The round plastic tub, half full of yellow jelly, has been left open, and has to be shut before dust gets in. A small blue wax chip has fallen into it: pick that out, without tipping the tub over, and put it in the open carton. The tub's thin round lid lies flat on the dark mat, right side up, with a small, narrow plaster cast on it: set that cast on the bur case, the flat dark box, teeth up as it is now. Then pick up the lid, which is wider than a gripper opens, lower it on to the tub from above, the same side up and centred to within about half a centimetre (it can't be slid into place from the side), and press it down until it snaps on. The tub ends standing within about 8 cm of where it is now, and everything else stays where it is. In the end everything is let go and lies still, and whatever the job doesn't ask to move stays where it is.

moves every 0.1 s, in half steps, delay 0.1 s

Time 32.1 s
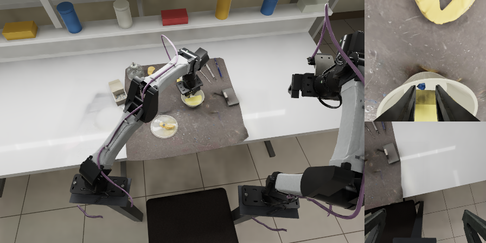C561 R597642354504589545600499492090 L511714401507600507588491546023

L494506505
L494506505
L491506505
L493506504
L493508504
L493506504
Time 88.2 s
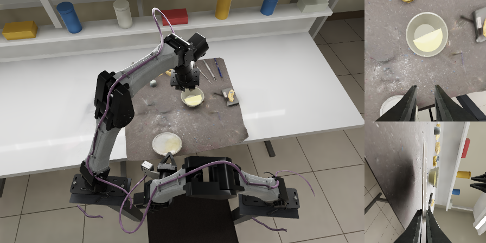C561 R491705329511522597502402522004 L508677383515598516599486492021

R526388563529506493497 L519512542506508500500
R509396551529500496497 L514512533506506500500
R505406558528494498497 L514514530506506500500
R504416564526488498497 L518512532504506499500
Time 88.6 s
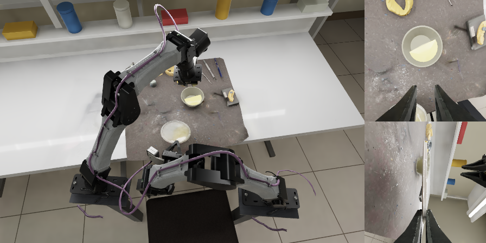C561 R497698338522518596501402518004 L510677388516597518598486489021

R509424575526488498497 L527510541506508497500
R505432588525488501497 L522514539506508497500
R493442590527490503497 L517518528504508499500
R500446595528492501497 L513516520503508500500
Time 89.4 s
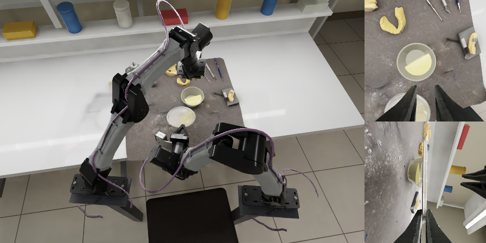C561 R504699358516517597493402518004 L515677396519596521597484483021

R538414604525502512497 L505516506
R533422595523500514497 L505518506
R518434570519500512497 L505518506
R512462546515500511497 L507534505
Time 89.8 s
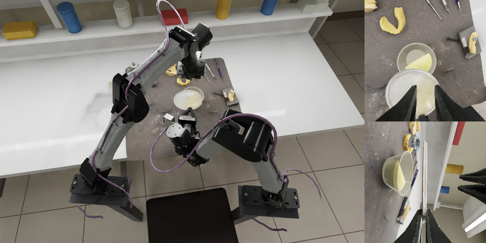C561 R511692374515512598496401513004 L515677396519596521597484482021

R511486533511502506497 L505548506
R508508517508504506497 L504548504
R508520509507506505497 L509516510507500493500
R507518502507508507497 L514488515513500488500
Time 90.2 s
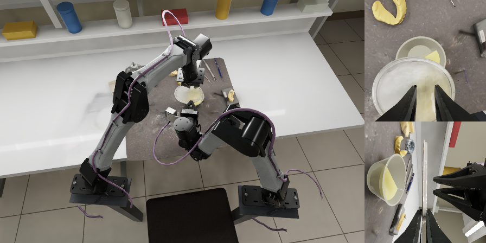C561 R511694378512511599495401512004 L513691394514598515598489483021

R506510500508510509497 L514472515515500486500
R508502500509510510497 L511466512513500488500
R507502502509510510497 L511460512513500488500
R507500502509510510497 L509460510512500489500
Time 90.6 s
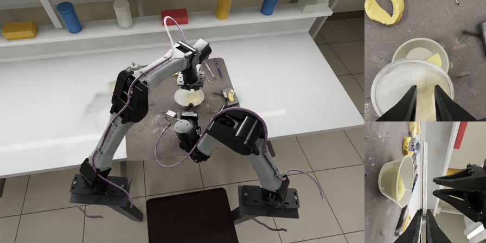C561 R511698378511511599495401512004 L514694395516597517598487482021

R508502500508512509497 L507460507510500491500
R507498502508512509497 L505460506509498492500
R507492502508512509497 L504458504509498492500
R507486502509512510497 L504458504509498492500
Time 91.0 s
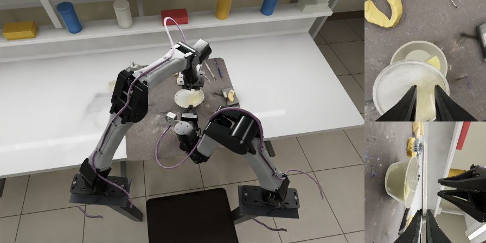C561 R511700378511512599494401512004 L515694396516597517598487482021

R507484502509512510497 L503460503509498492500
R507486502509512510497 L503458503509498492500
R507486502508512509497 L504460504507498493500
R510488499507512507497 L505472506506500495500
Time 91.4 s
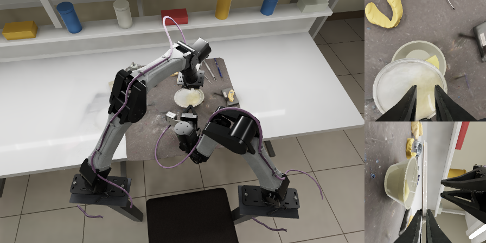C561 R511700378511511599496401511004 L515691396518596519597485482021

R511490498505510506497 L503492503
R510494499504508504497
R506498500
hold
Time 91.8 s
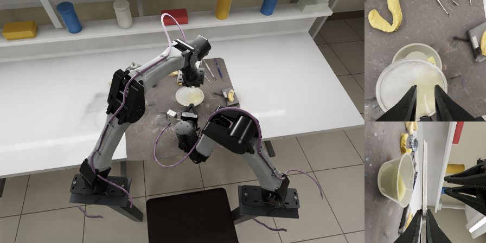C561 R512698378515508598499400508004 L515689396520596521597484482021

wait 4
R501502501 L501500501
R504502507
R511502515 L501500504
R517502525 L501502504
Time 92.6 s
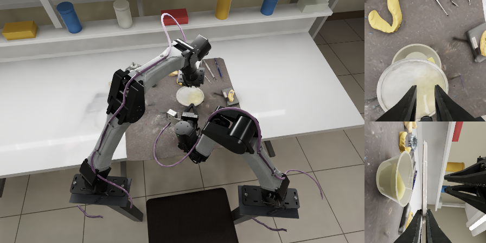C561 R513698379517508598500400508004 L515689396520596522597484482021

R519506529 L501508504
R516512526 L500516500
R505512517499494496497 L499520499
R498514510499492496497 L499528499496500504500
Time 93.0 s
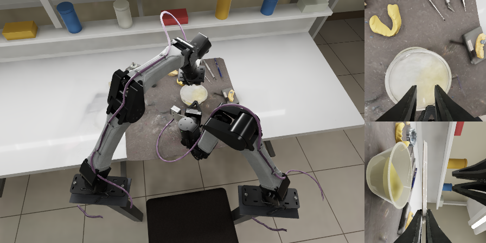C561 R517699383519508598501400508004 L516687397521595523597483482021

R494514505499492496497 L499532499496500504500
R494514505500494497497 L499536499496500504500
R494514505500494497497 L499542499496500504500
R494512505 L497548497494500505500
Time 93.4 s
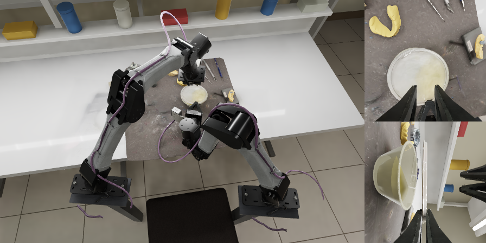C561 R517702383518508598500400508004 L516687398522595523597482482021

R494508505 L496548496494500505500
R496504504 L497542497496500504500
R496502504 L497542497496500504500
R496500504 L497536497496500504500
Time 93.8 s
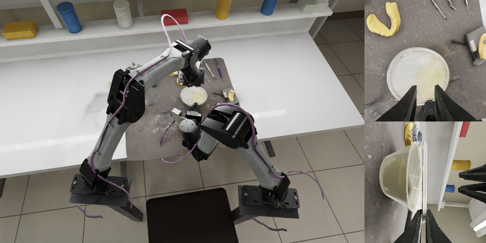C561 R517704383517508598500400508004 L516690398521595523597483482021

R496500504 L497530497
R496500504 L497528497496500504500
R496500504 L496528496496500504500
R496500504 L496528496496500504500
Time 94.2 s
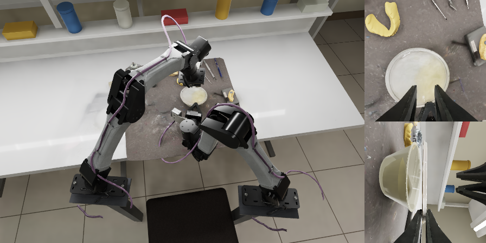C561 R517704384517508598500400508004 L516690398522595523597483482021

R496502501 L496530496494500505500
L496526496496500504500
L497522497
L497520497
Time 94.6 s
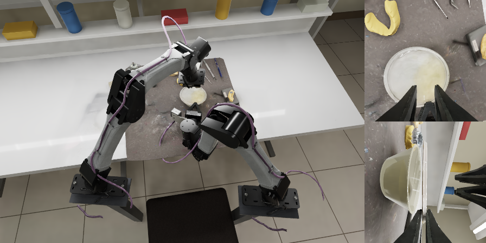C561 R516704384515508598499400508004 L516692397521595523597483482021

L499516499
L499510499
L499504499
hold
